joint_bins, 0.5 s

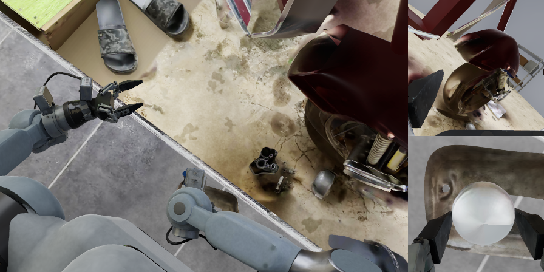R joints -24 80 -79 88 114 -16 67, 180 71 198, 6 3 -100, 45 -89 0, 64. L joints 92 -50 -24 -67 -83 -17 74, 317 319 421, 79 -60 14, -53 -53 66, 101. Camera 150 13 1499, 15 11 -98, 59 -80 0

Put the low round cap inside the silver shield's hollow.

122 127 133 125 121 124 127 199 128 128 128 128 128 128 128 255
